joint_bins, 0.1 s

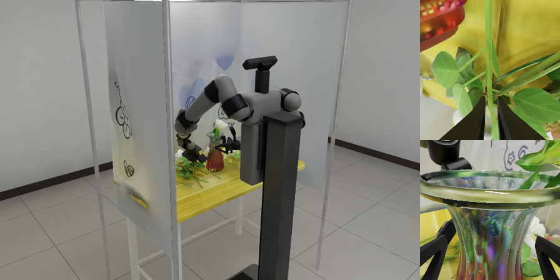R joints -2 53 -37 -91 43 -42 -38, 429 -128 156, 53 84 7, 85 -53 0, 89. L joints -46 8 -69 -50 -72 -27 -18, 514 -33 53, 28 -40 -87, -2 91 -42, 12. Camera -1062 1170 907, 72 -60 -34, -64 -77 0

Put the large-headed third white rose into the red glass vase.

128 128 128 128 128 128 128 253 128 128 128 129 128 128 128 31
